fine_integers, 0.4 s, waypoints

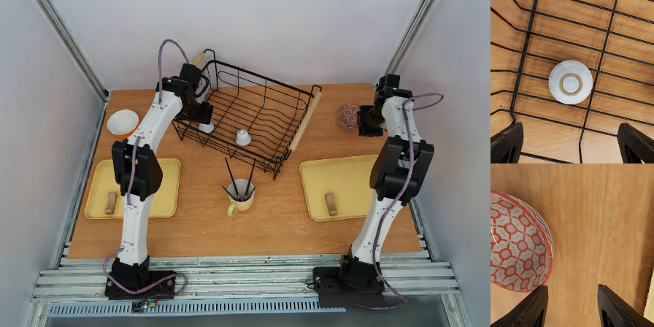R 477 -414 93, 29 5 -95, -96 2 -29, 37. L 521 145 121, 33 -10 -94, -24 -97 2, 69. Camera -130 -22 951, 49 1 -87, -2 -100 -2
47671,-41373,9315,-20276,20506,-2530,3683,52080,14499,12066,30110,-3553,5360,6905

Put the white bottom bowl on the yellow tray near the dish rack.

49228,-41658,9965,-20283,20349,-3448,3635,52311,14506,12262,30291,-3591,5573,7026
